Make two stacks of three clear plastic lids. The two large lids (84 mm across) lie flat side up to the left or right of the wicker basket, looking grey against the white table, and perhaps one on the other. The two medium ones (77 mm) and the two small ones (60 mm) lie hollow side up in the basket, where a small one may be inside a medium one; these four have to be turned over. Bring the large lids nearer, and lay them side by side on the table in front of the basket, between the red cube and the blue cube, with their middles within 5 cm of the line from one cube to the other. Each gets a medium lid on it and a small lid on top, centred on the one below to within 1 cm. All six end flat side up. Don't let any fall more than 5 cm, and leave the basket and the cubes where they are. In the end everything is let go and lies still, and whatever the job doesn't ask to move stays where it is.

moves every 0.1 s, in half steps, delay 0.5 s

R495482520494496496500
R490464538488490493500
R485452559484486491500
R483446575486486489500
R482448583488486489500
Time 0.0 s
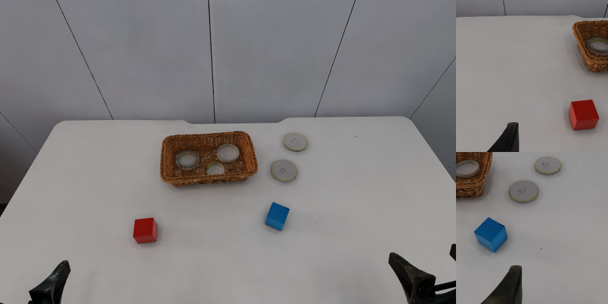C550 R579609282489555583599503511099 L428604278498549587600498503099

R482458587490486490500
R480466589490486492500
R480472593490486492500
R485478569494490494500
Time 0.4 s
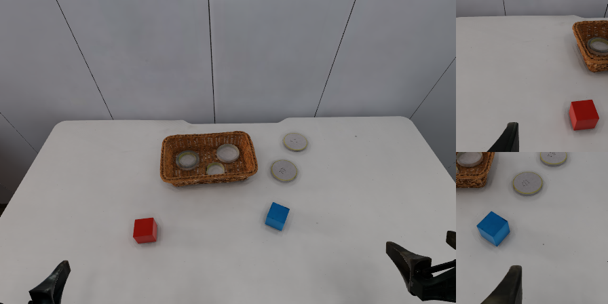C550 R577605289487564575599500517099 L428604278498549587600498503099

R489488570496490492500
R487494577494490494500
R482496591492488494500
R485494569496492496500
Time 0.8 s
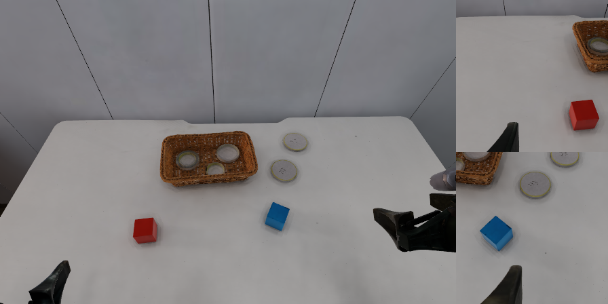C550 R574600302484572568597498525099 L428604278498549587600498503099

R485502569496492496500
R483512575494492496500
R480512587494490494500
R483508567496492496500
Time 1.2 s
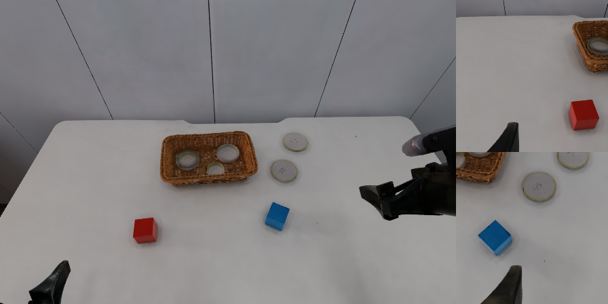C550 R571600313483577562595496531099 L428604278498549587600498503099

R481516565496490498500
R479520569496490498500
R476530581494490496500
R483520563498492498500
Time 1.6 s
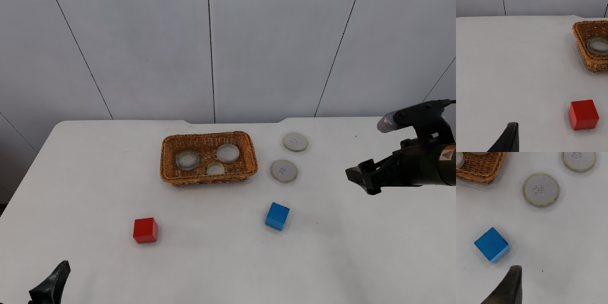C550 R569603324483581556594495535099 L428604278498549587600498503099

R481524561498492498500
R479532565498490498500
R477542575496490496500
R481530557498492498500
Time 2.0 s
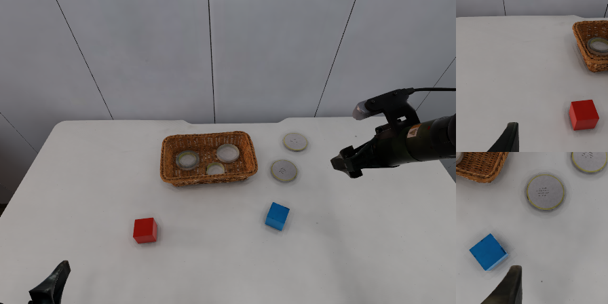C550 R567609334482585550592496540099 L428604278498549587600498503099

R482532553498494498500
R481538557496492498500
R477550565496492498500
R482538549498492498500
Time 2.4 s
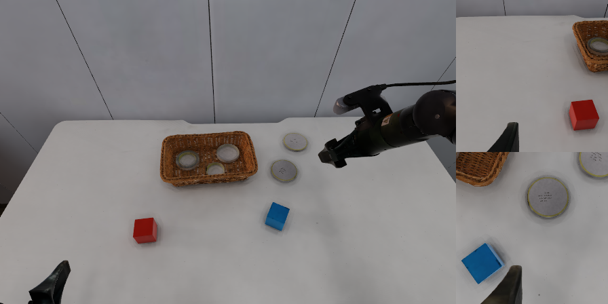C550 R564615343482587545589496544099 L428604278498549587600498503099

R482542547498492498500
R480548549498492498500
R477558557496492498500
R482544543498494500500
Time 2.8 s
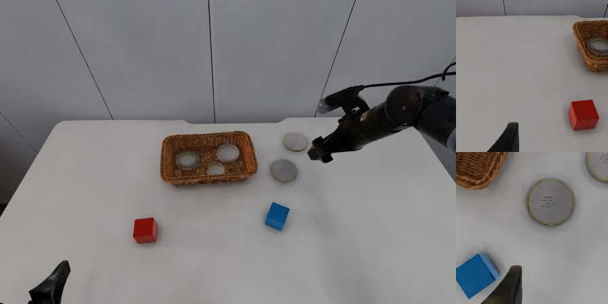C550 R561623351482590540588497548099 L428604278498549587600498503099

R482546541498494500500
R480552543498492500500
R478564547498492498500
R482548535498494498500
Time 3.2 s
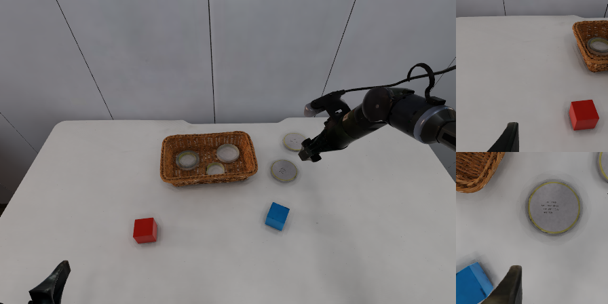C550 R559633357482592535586497552099 L428604278498549587600498503099

R483548531498494500500
R485546531500494500500
R485548533500494500500
R485544529500494500500
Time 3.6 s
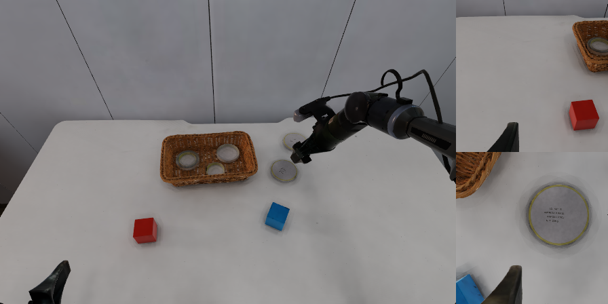C550 R557643363481593530584499555099 L428604278498549587600498503099

R489526522
R489518520
R491516518502498500500
R491516518
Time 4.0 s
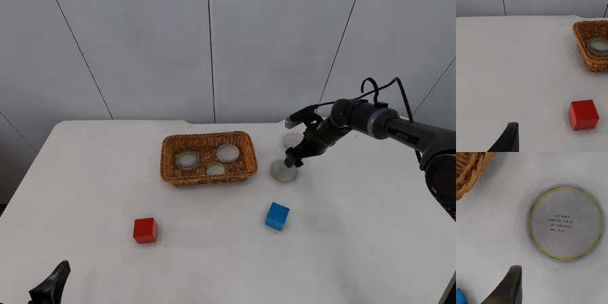C550 R554653366482595526582500558099 L428604278498549587600498503099

R491516516
R491514516502496500500
R491512516
R493510516
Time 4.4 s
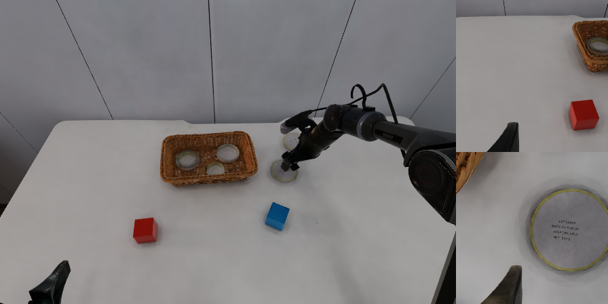C550 R554657367481595525581501559099 L428604278498549587600498503099

R493510514
R493504514
R493500514
R493496512
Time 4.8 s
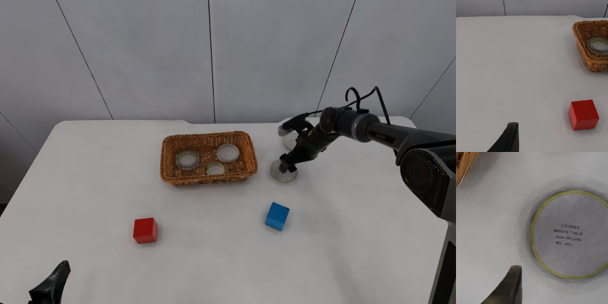C550 R553661368482596523580501560099 L428604278498549587600498503099

R493494512
R495494512
R496494510
R496496508
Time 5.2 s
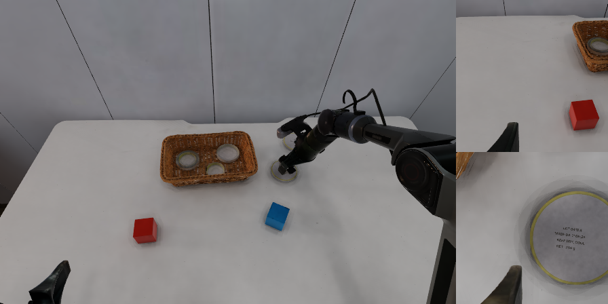C550 R553663368482596523580501560099 L428604278498549587600498503099

R498498506
hold
hold
hold
hold
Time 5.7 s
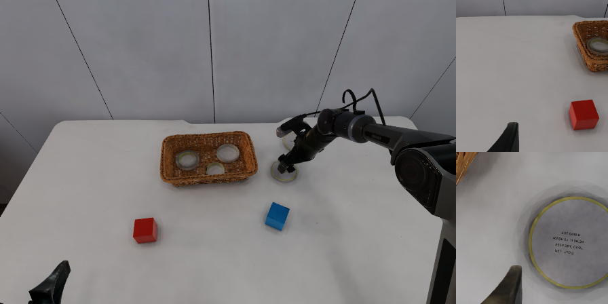C550 R552662369481595524580501560099 L428604278498549587600498503099

R490524508498498500500
R479542513
R475552515
R482538509
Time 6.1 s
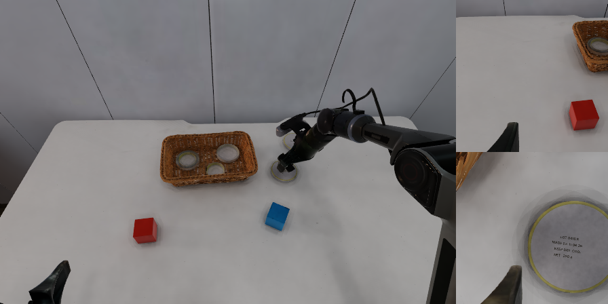C550 R552662370481595525580500560099 L428604278498549587600498503099

R490530506
R498526504
R500526504
R500522500
R502520498
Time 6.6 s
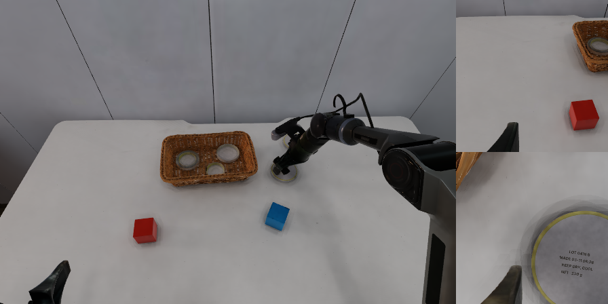C550 R549670372481595523579501562099 L428604278498549587600498503099

R502520496
R502522494
R502518494
R504518492
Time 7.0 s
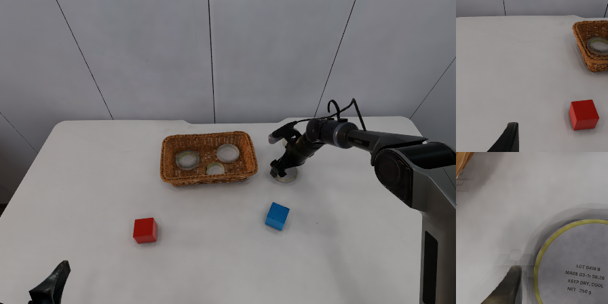C550 R548673373481595524579501561099 L428604278498549587600498503099

R504520492
R504518492
R504514490
R504510490
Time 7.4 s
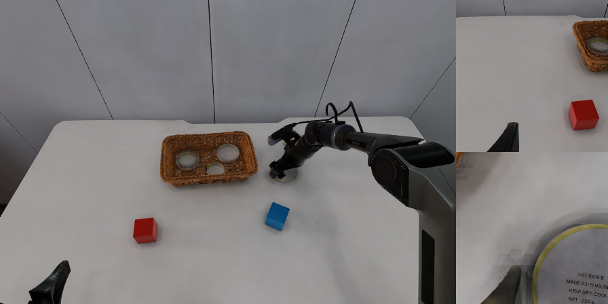C550 R548675373480595525579500561099 L428604278498549587600498503099

R504508490
R504508490
R504508490
R504506492
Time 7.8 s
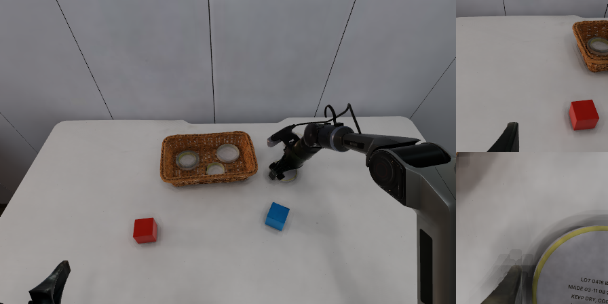C550 R548677373480595525579500561099 L428604278498549587600498503099

R504504496
R502502496
R502502496
R502502498
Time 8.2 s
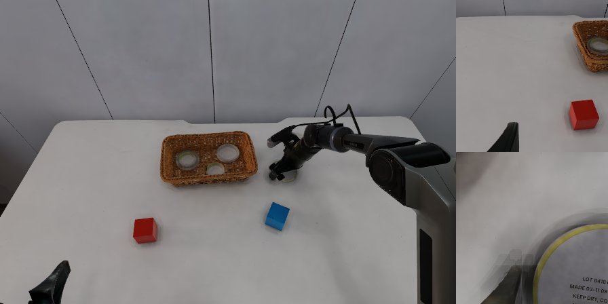C550 R548678373481595524579501561099 L428604278498549587600498503099

R502502498
R502502498
R502502498
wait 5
R502498498
R500496498
R500496496
R500496496
R500496498500500500474
R500496498500500500474
R500498498500500500486
R500496500500500500492
R500496500500500500492
R500498500500500500492
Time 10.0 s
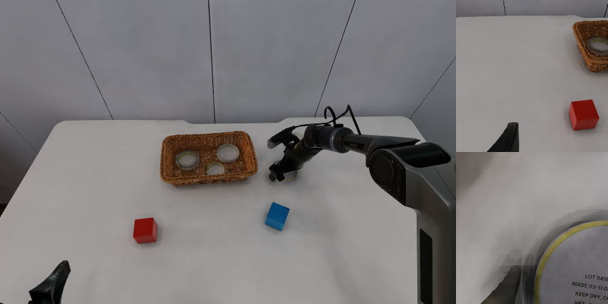C550 R548678372481595524579501561089 L428604278498549587600498503099

R500470502
R500442500
R492406496
R482378497506498500490
R457372484506494500490
R433376469508490500490
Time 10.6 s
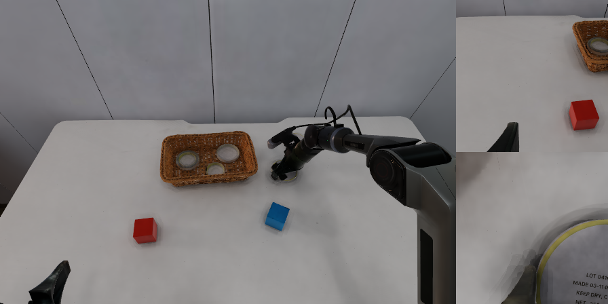C550 R549677372481595524579501561083 L428604278498549587600498503099

R422410459506488500490
R422442455506488500490
R426466451504488498490
R449482466502492498490
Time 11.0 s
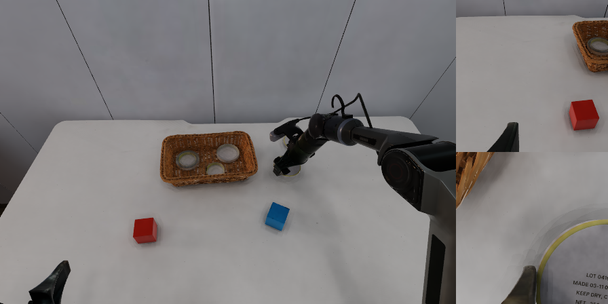C550 R547663369480596521580503560083 L428604278498549587600498503099

R449486468504492500490
R441488465504490500490
R430490457506488500490
R443488471508492500490
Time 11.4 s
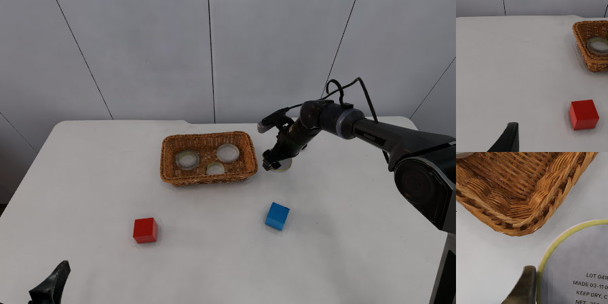C550 R535651361479595521576502565083 L428604278498549587600498503099

R441488473508492502490
R437486473508492502490
R425486465508490502490
R439486475508492502490
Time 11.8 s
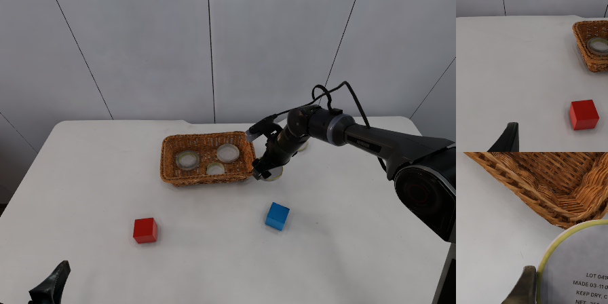C550 R527651353479596518573503569083 L428604278498549587600498503099

R439486473510492504490
R435486471510492504490
R426486463508490504490
R439486473508490504490
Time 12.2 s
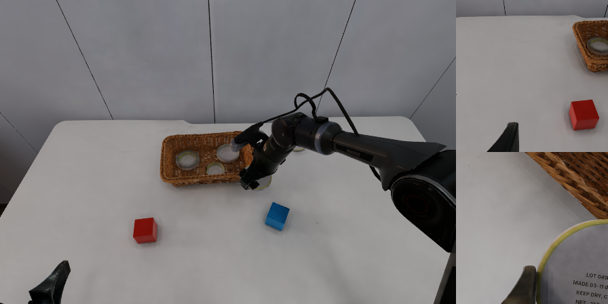C550 R518651346479596517570503572083 L428604278498549587600498503099

R437488473508490504490
R431488471508490504490
R420488462508490504490
R435490475508492504490
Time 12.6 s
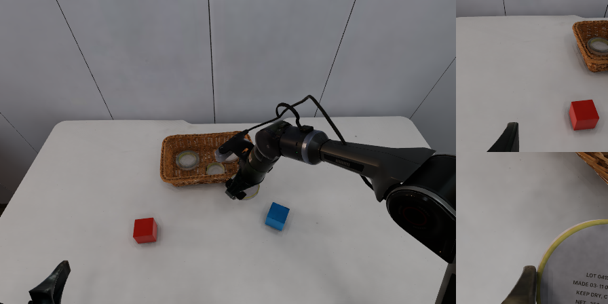C550 R509651339478596516567503575083 L428604278498549587600498503099

R433498475506492504490
R429506473506492504490
R419510464506490504490
R435506475506492504490
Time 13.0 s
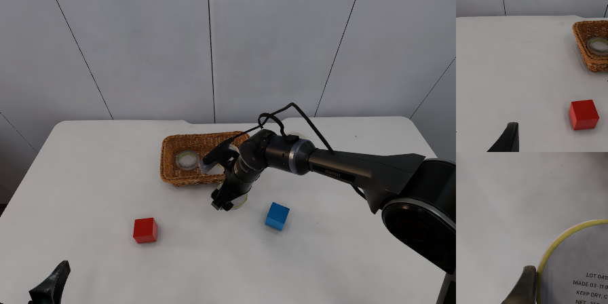C550 R500651332477596516563502578083 L428604278498549587600498503099

R441520481508492504490
R441536485508492506490
R435550481508492506490
R446534488508494506490
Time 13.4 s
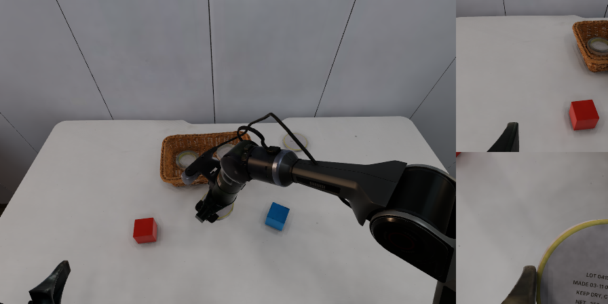C550 R491653324477596514559502581083 L428604278498549587600498503099

R456540492508494506490
R464542500508496506490
R468548503506496506490
R472548499504496504490
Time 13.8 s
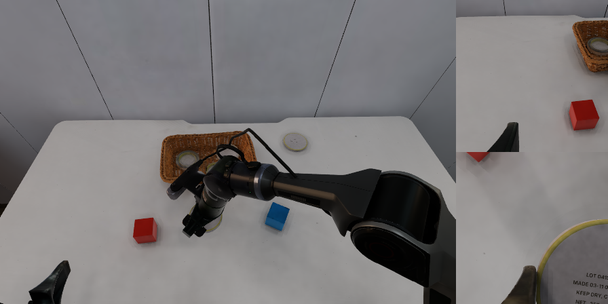C550 R485659320477596514557502582083 L428604278498549587600498503099

R478530499504496504490
R480524499506496504490
R482520501506496506490
R482522503506496506490
